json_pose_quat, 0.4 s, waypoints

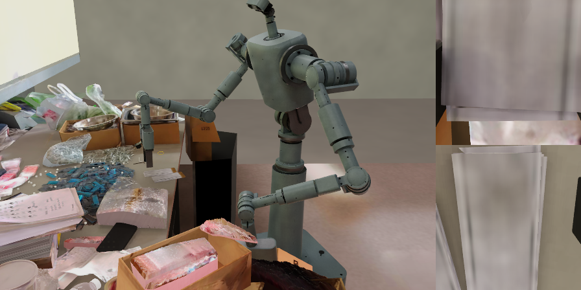R 594 -246 64, 0 0 -100, -2 -100 0, 69. L 352 509 -114, -23 -16 -96, -87 48 13, 57. Base. Head -6 55. Camera 873 1602 821, -30 -89 -34, -95 32 0
{"right": {"position": [0.594, -0.246, 0.064], "rotation": [0.001, -1.000, 0.008, -0.001], "gripper": 0.069}, "left": {"position": [0.352, 0.509, -0.114], "rotation": [0.142, 0.510, -0.848, 0.009], "gripper": 0.057}, "base": [0.000, 0.000, 0.000], "head": [-0.105, 0.957]}

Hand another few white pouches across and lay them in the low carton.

{"right": {"position": [0.594, -0.247, 0.064], "rotation": [0.002, -1.000, 0.001, -0.001], "gripper": 0.068}, "left": {"position": [0.344, 0.512, -0.152], "rotation": [0.145, 0.511, -0.847, 0.007], "gripper": 0.049}, "base": [0.000, 0.000, 0.001]}
